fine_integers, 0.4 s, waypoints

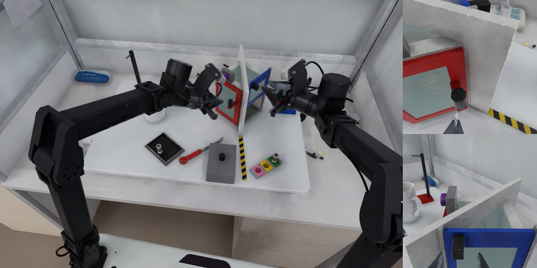R 481 -111 212, 59 80 -15, 81 -59 2, 27. L 451 24 158, 51 -68 -52, -79 -61 1, 0. Camera -110 -37 710, 61 13 -78, 18 -98 -2
48121,-11139,21189,-17954,-9324,-15649,2744,45149,2389,15849,21698,-10619,12047,0

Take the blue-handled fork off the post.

49243,-12846,19666,-18691,-13841,-17343,2766,45149,2376,15824,21697,-10641,12047,0
